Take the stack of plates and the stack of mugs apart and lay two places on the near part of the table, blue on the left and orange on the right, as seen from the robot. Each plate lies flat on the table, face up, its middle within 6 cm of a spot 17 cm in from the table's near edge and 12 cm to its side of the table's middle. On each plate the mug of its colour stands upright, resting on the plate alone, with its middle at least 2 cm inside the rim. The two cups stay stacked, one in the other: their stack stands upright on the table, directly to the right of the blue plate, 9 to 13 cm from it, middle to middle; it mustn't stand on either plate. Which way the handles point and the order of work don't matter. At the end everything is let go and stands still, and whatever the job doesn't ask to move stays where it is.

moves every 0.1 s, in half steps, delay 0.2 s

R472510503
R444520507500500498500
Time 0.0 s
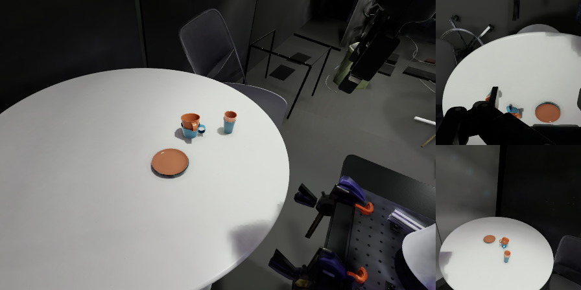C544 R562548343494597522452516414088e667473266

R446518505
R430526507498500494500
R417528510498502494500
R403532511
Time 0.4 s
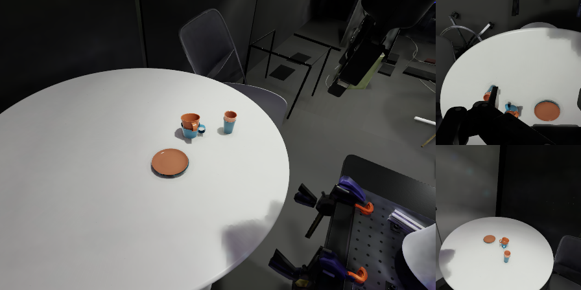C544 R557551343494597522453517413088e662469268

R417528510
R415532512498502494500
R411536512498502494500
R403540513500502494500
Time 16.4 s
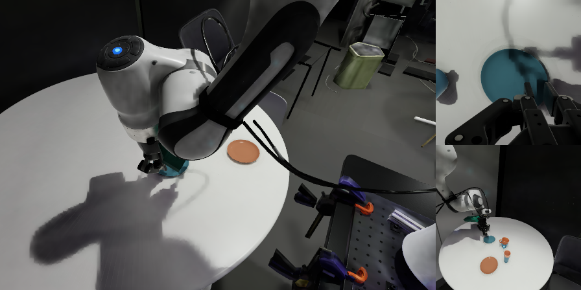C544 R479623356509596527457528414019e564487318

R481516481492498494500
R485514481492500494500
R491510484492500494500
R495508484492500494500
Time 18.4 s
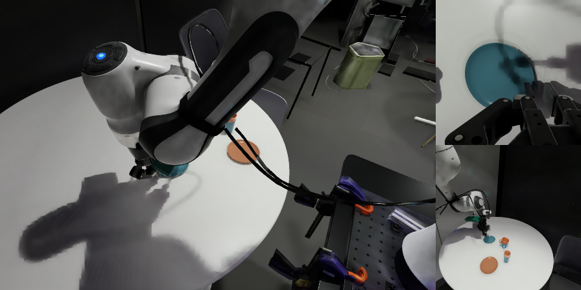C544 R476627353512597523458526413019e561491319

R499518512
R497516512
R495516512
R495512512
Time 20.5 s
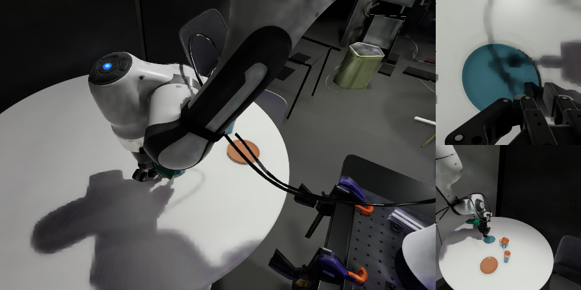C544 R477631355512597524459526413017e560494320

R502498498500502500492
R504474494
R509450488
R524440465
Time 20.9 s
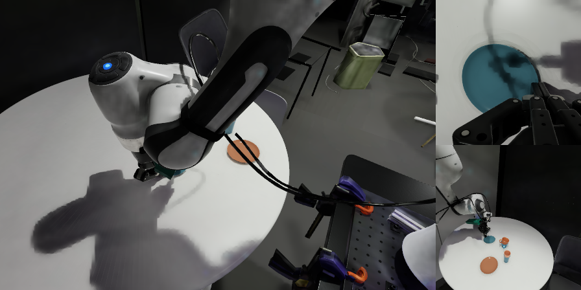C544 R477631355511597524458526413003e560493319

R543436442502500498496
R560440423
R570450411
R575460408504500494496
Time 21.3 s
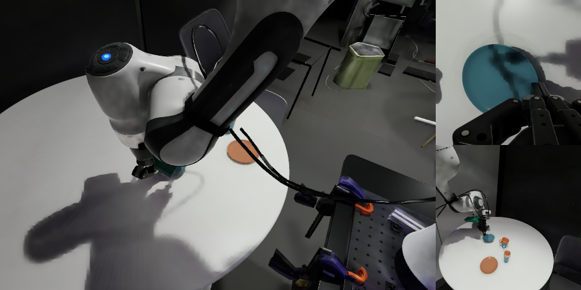C544 R478625351510597524458526413003e563488317

R577468408504500496496
R559474435
R557482437
R557486435504500498496
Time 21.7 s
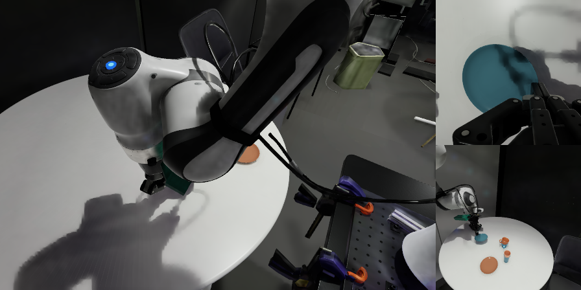C544 R486622338512596525458528413003e567481312

R562490425
R560498421
R554502429
R547504442504500500496
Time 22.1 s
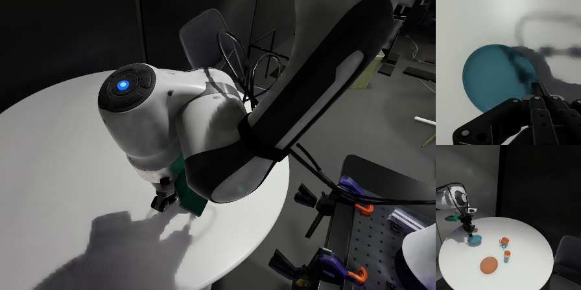C544 R493622328514596526458529414003e570478308

R536502460
R525506473
R515508485
R510510492
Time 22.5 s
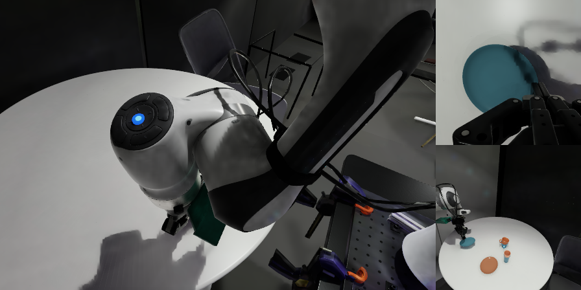C544 R499625321514595527459530414003e570476305

R506512496
R504514496
R502518498
R500520498
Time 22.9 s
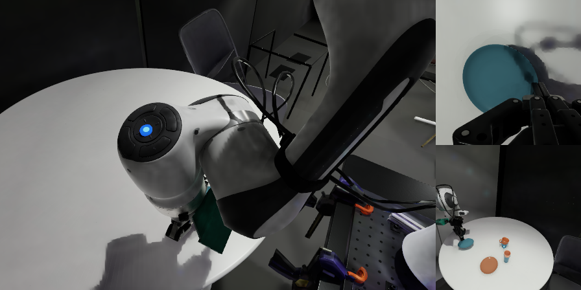C544 R500626320514595527458530414003e570477305

R500522498
R498516500
R496512500
R496506500
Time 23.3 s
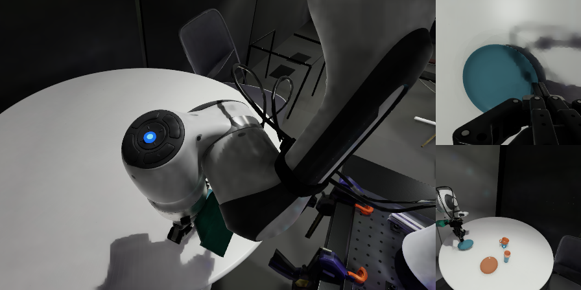C544 R501629319514595527458530414003e569477305

R494504500
R494502500
R494502502
R494502502
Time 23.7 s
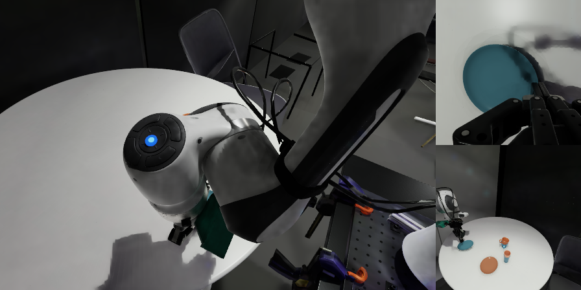C544 R501629319514595527458530414003e569478305

R496502502
R496502502
R496502502
R496502500
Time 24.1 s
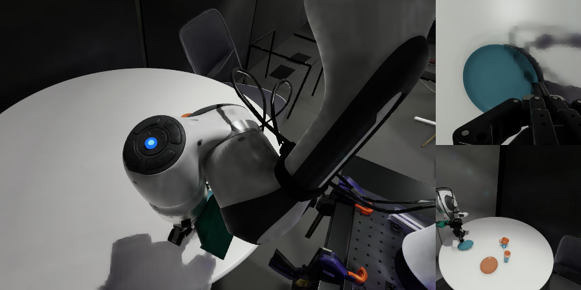C544 R501630319514595527458531414003e568478304

hold
hold
hold
hold
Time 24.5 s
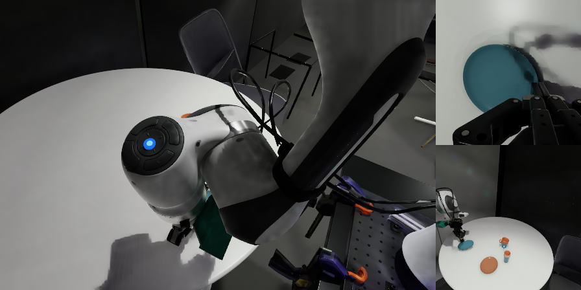C544 R500630320513595527458530414003e568478304

hold
R500498500500500500516
R500498500500500500516
R500474498500500500540
R498448496500500500540
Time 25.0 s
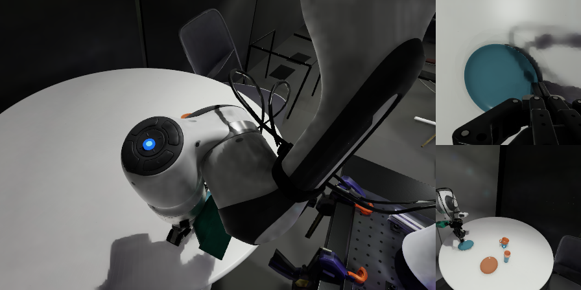C544 R500630320513595527458530414013e568478304

R507416522496500502540
R522386549492502502540
R540378584488502501531
R557382607486502501522
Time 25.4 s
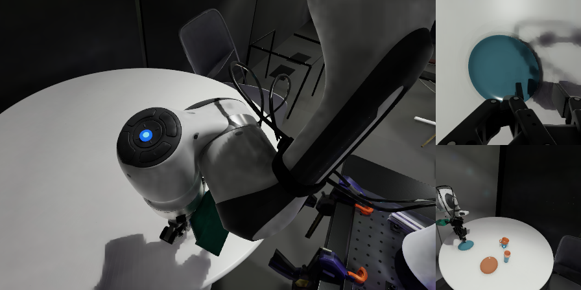C544 R497624322511596527457529414048e572475305

R565406605486500501513
R566428589486500499500
R561444573486498499500
R548462542488498499500
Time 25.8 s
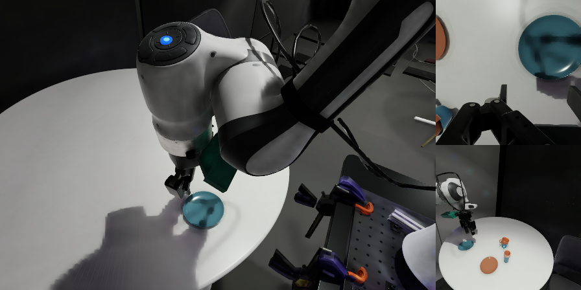C544 R501609340509597523455525414070e582469308

R544466544488498501500
R542468550486498501500
R543466564486498503500
R538470552488500503500
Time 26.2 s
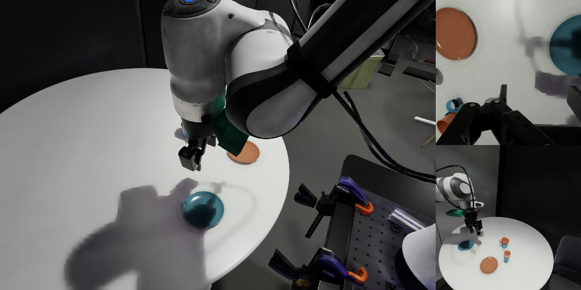C544 R505605350509598520456522413070e587466310

R537472558490500504500
R533474560490498506500
R535474570488498505500
R527478555490498506500
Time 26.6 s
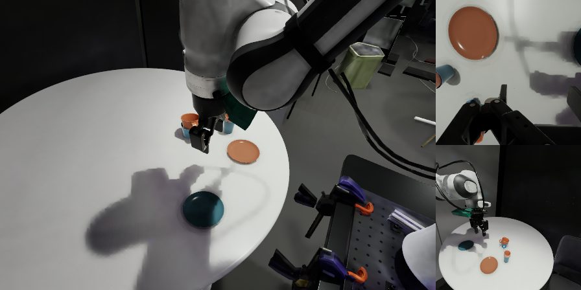C544 R509602360508598517455518413070e590465313

R525480561490498506500
R523484565490498506500
R524486575488498505500
R519490559490500506500
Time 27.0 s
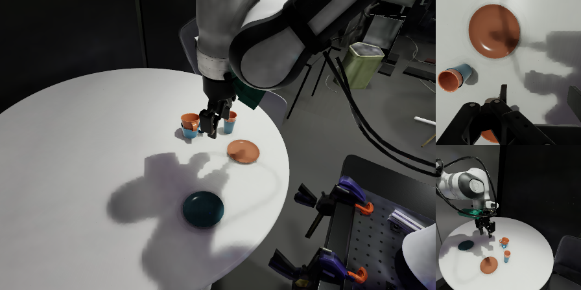C544 R513600371507599514455515412070e592465315

R519500563488500505500
R517508567488498505500
R518514579486498505500
R513514563488498503500
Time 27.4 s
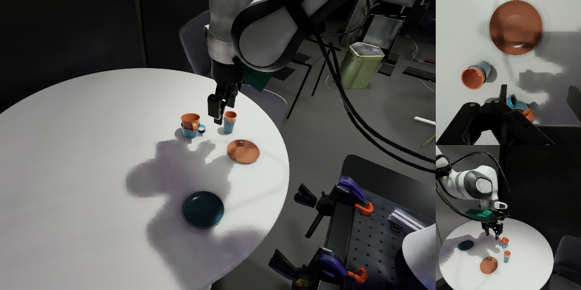C544 R517599381505599511454512412070e593465319

R513524565488500503500
R513532565488500503500
R513536567486498505500
R509530553488498505500
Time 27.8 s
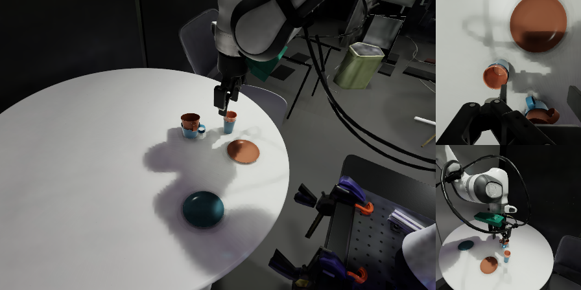C544 R520601392504600508453509412070e592468324

R506534544490498506500
R500534532490498506500
R499534528490498506500
R497530526492500506500
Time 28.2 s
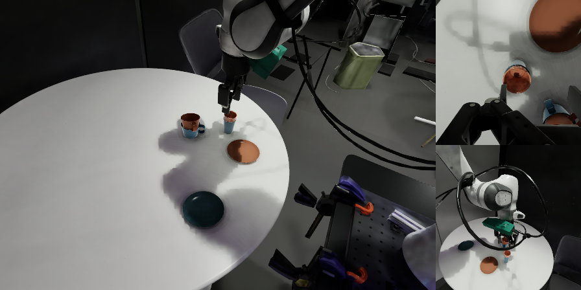C544 R522606400503600505453506412070e590472330

R497524522492500506500
R495520518494500506500
R495518514494498508500
R496518510494498508500
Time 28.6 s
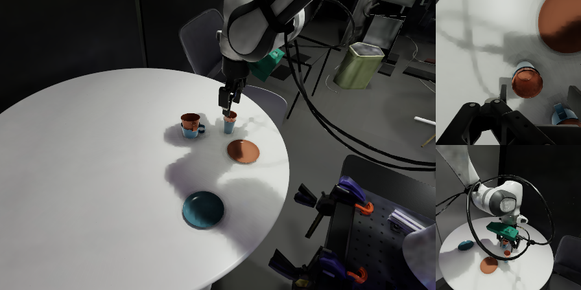C544 R523610403503600503453504412070e588475333

R496518510494498508500
R496518510494500506500
R494516508494500506500
R492510506494500506500
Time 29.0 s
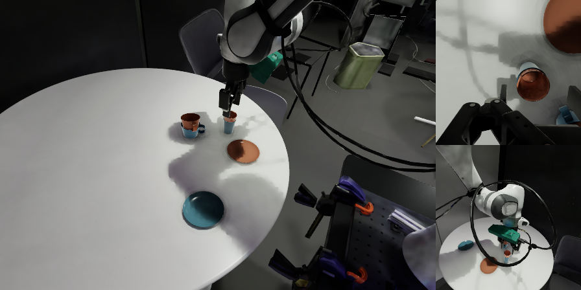C544 R524613404503600502453503412070e588476335

R492506504496498508500
R494502502496498508500
R494500500496498508500
R496498500496500506500
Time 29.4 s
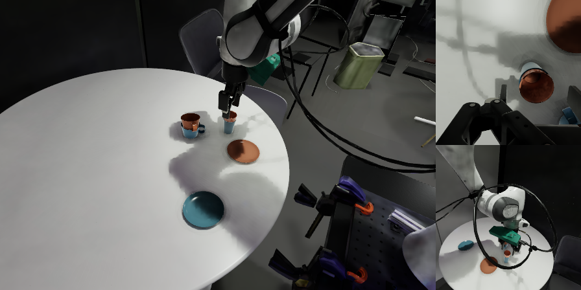C544 R523614405503600502453503412070e587477336

R496498498496500506500
R496498498496500506500
hold
hold
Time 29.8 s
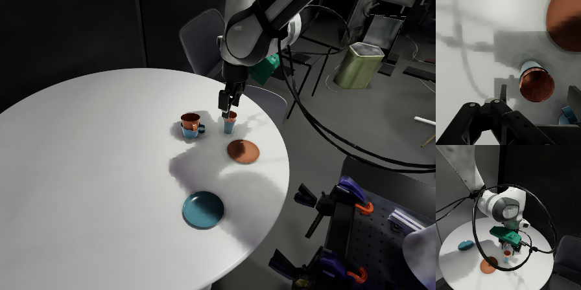C544 R523614405501600501453501412070e587477336

hold
hold
R502514498
R508530496
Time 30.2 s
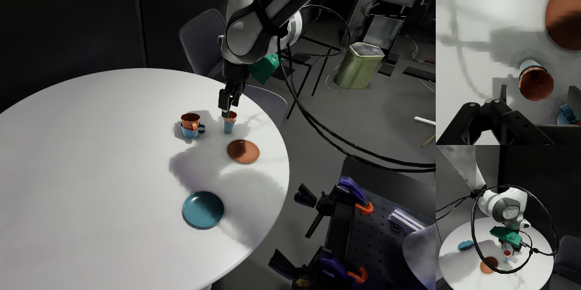C544 R523614405500600500453500412070e588477337

R508542498
R508548498
R508544498
R506538498
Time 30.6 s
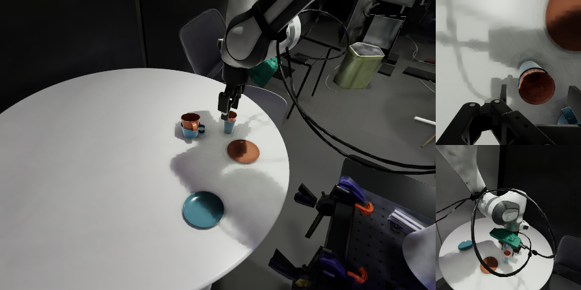C544 R523618405499600500453499412070e587479338

R506528500
R504522502
R504514502
R504508504
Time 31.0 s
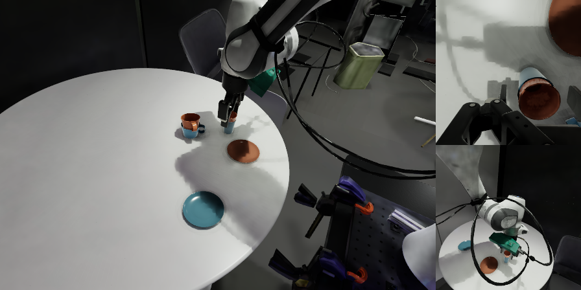C544 R523623404499600499453499412070e586481340

R504504504
R504502504
R504502504502498498460
R504500504502498498460
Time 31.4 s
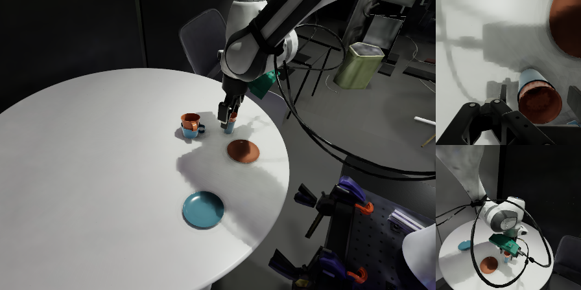C544 R523624404499600499453499412070e585482340

R504502504502498498460
R504502504502500498460
R504502504502500498460
R504500502500500498460
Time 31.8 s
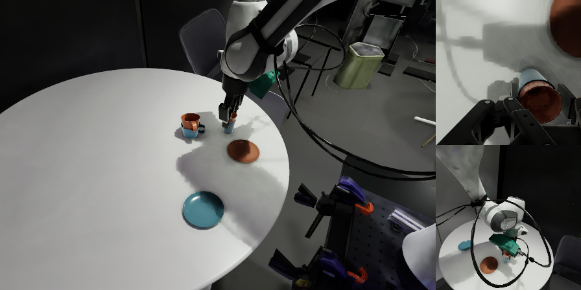C544 R523624404499600499453499412041e585482340

R502478498500500498460
R502456492500500498460
R498444464
R497434436
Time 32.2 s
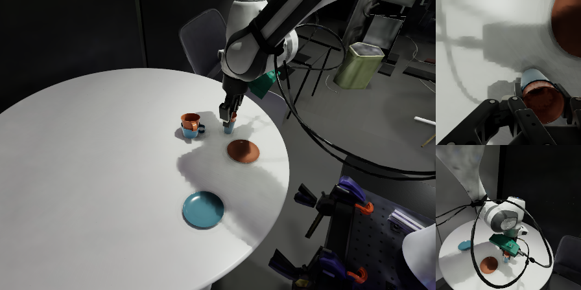C544 R523624405499600500453499412041e586481339

R500434412
R503444390
R508454380
R510462378
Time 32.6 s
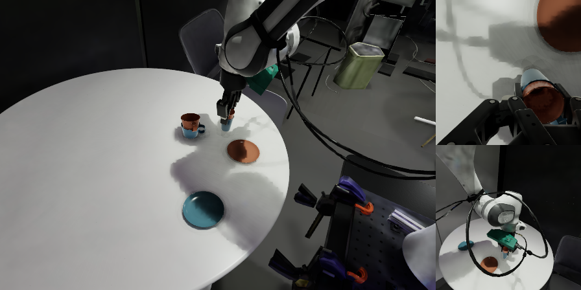C544 R520617399498600501455500411041e586477335

R512470378
R510474380
R508478384
R508484386
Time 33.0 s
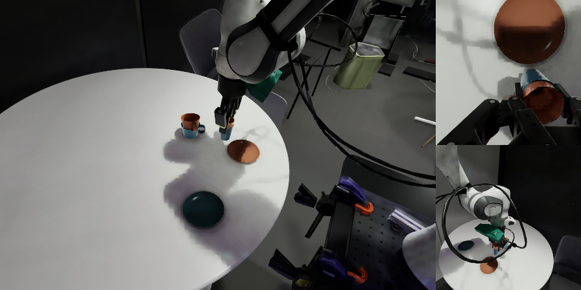C544 R519615383500600499455499411041e587472328

R508490386
R507492392
R509500402
R510504418
